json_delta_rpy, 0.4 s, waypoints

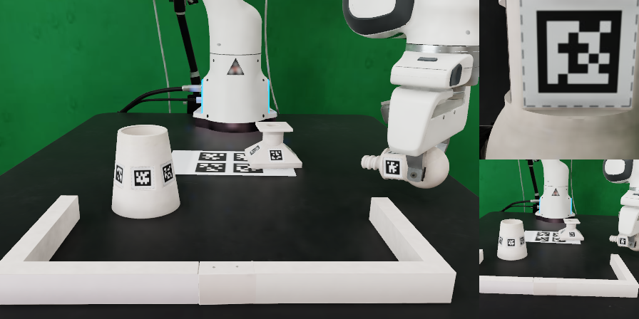R 432 242 49, 1 0 -100, -74 68 -1, 58. Camera 989 -35 231, -95 5 -30, 4 100 2

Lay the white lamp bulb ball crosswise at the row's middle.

{"arm": {"position": {"x": 2.4, "y": -147.8, "z": 5.1}, "rotation": {"roll": 0.3, "pitch": 0.5, "yaw": 26.5}, "grip": 0.21}}
